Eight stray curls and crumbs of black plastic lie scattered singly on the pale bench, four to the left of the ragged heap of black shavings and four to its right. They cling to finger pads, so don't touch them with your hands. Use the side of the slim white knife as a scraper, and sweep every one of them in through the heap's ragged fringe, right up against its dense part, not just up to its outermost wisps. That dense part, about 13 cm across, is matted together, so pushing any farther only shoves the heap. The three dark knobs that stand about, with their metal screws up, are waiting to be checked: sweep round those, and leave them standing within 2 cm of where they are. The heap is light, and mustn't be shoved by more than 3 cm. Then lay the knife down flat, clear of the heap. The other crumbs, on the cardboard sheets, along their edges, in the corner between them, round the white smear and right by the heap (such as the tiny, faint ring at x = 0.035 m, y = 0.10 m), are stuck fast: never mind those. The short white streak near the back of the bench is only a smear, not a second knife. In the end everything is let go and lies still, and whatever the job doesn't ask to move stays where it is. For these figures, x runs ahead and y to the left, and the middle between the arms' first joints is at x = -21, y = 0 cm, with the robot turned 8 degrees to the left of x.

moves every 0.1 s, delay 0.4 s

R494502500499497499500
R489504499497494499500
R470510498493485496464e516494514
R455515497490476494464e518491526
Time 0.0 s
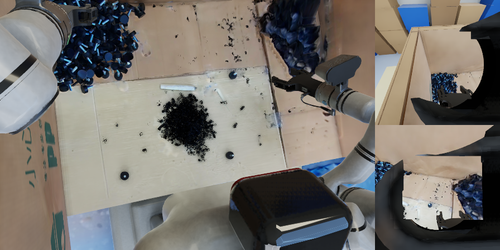C575 R616686313477583550590499543062e620646231 L475625315499582557600499503062e446545226

R448517497489471491475
R447518498489471489493
R443517498491470488500
R444517499492470488500e484483550
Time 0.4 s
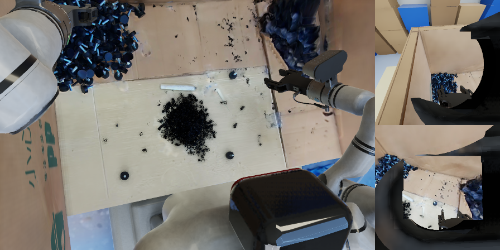C575 R604690311472589537580500560033e622644238 L475625315499582557600499503062e446545226

R442517498493470487500e477480550
R444516501495470486500
R446514501497472487500
R448512500498474488500
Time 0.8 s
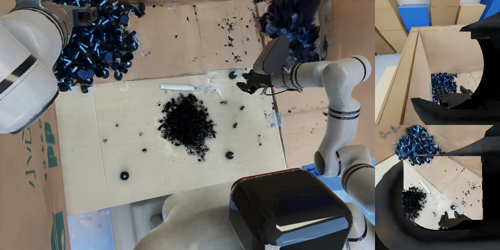C575 R581699308478597511547500588027e617639255 L475625315499582557600499503062e446545226

R463508500499482492500
R475504500501488495500e478483514
R490503500500495497500e494488511
R496500502
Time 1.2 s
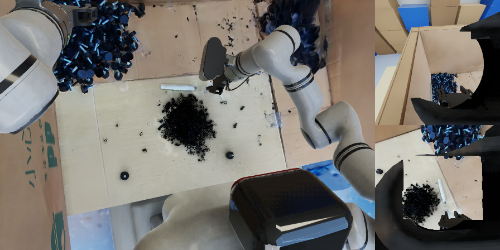C575 R561706307496600500510501600027e603631270 L475625315499582557600499503062e446545226

R501499503
hold
hold
hold
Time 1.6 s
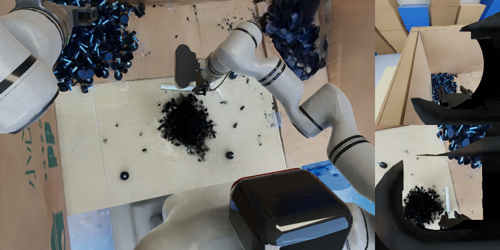C575 R554707307500600500500500600027e595626274 L475625315499582557600499503062e446545226

R501505500
R501510499500501500500
R500516498
R499519498
R500515499e503498502
R500509499e505496504
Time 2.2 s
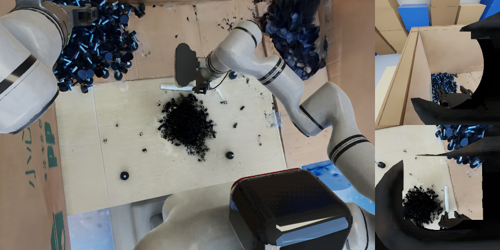C575 R555709307500600500500500600027e595626274 L475625315499582557600499503062e446545226

R500503502
R500503501
R500502500
hold
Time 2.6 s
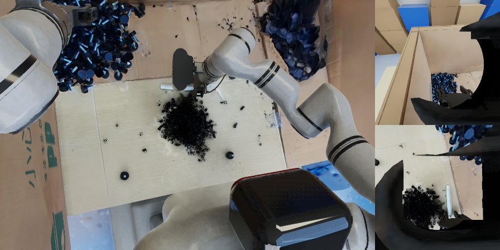C575 R554715307500600499501501600027e595626274 L475625315499582557600499503062e446545226

hold
hold
hold
hold
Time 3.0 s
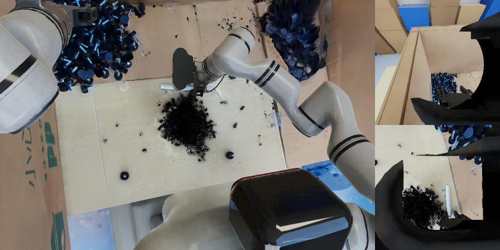C575 R554715307500600500501500600026e595626275 L475625315499582557600499503062e446545226

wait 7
R500502499500500500491
R500502499500500500491
R500503499500500500488
R501503499500500500492
R501502500500500500484e504496504
R501501500500500500487e504494506
R500500500500500500493
R500500500500500500493
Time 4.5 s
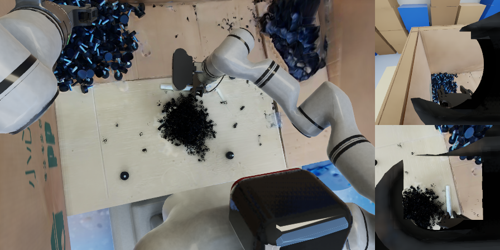C575 R554716307500600500501500600013e595626275 L475625315499582557600499503062e446545226

R499500498500500500493
hold
hold
hold
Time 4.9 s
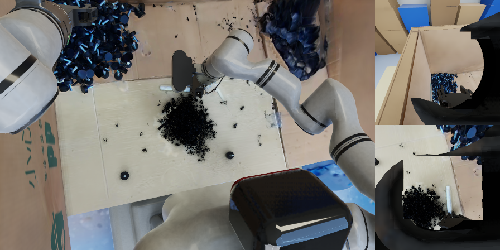C575 R554716306500600499500501600008e596625276 L475625315499582557600499503062e446545226

hold
R500494499
R500488500
R506479502500495500493
R512472503500490500493
R532480504500475500493
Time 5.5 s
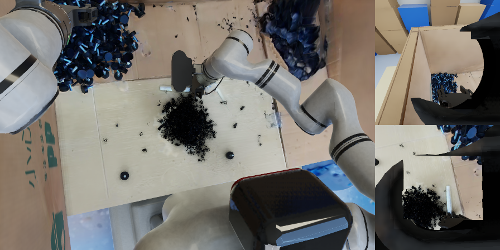C575 R554715305500600499500501600008e597624276 L475625315499582557600499503062e446545226

R549490505501462500493
R563498505501457499493
R564499505501455499493
R565500506501455499493
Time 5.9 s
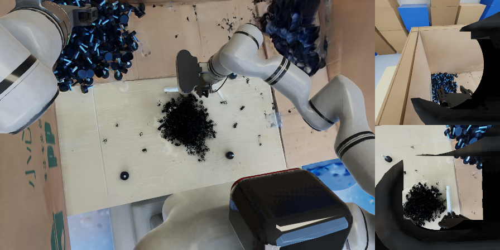C575 R558707306499600499477501597008e605623277 L475625315499582557600499503062e446545226

R564500506500454500493
R559505505500458500493
R554509504501463500493
R535510502501477500493
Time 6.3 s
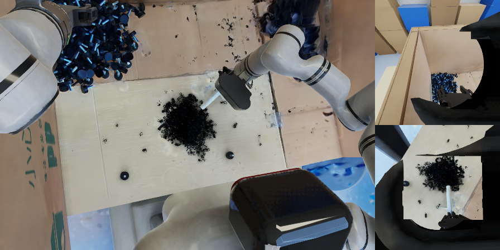C575 R582706307500600499420500560008e624620276 L475625315499582557600499503062e446545226

R521509502500491499493
R505505502500496500493
R502501502
hold
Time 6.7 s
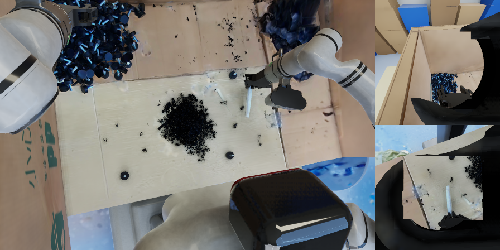C575 R602709309500600500401500510008e637615273 L475625315499582557600499503062e446545226

hold
hold
R500506501
R500513501
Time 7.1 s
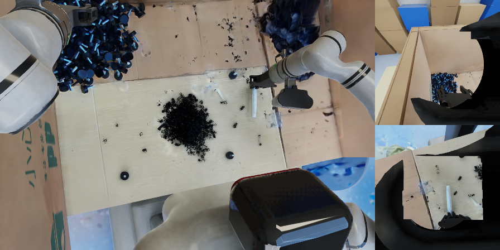C575 R604711309500600499400501507008e638615272 L475625315499582557600499503062e446545226

R500513499
R499510499
R492506500500497500493
R485502501500494500493
R471500501500490501493
R463500499500488500493
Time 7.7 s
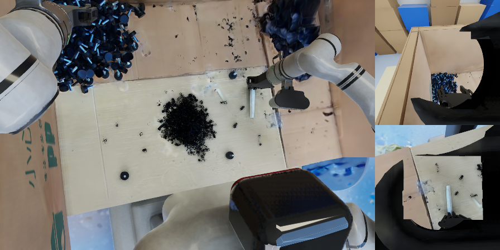C575 R604715309500600500400500507008e636617272 L475625315499582557600499503062e446545226

R456500497500487500493
R455499496500487500493
R456499493500486500493
R456499491500485500493
